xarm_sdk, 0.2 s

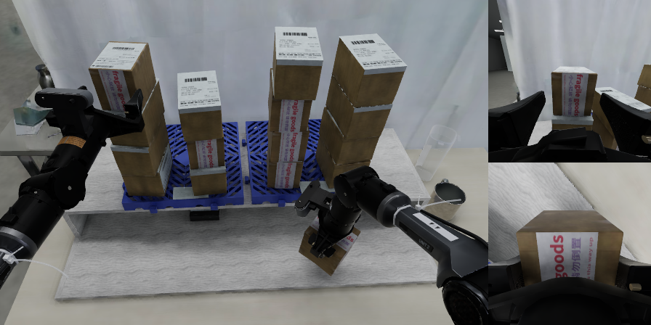R 298 -198 154, 14 1 -99, -74 67 -10, 76. L 413 233 460, 99 -14 5, -14 -99 1, 98. Camera -131 0 828, 71 -1 -71, -2 -100 0
right.set_servo_cartesian([298.2, -198.4, 154.0, -174.1, 5.8, -131.5])
right.set_gripper_position(649)
left.set_servo_cartesian([413.0, 232.5, 460.3, 13.0, -87.0, 159.1])
left.set_gripper_position(835)

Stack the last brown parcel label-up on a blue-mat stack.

right.set_servo_cartesian([288.7, -182.8, 199.6, -169.1, 13.0, -129.6])
right.set_gripper_position(513)
left.set_servo_cartesian([391.9, 236.1, 444.6, 164.2, -88.1, 6.5])
left.set_gripper_position(848)
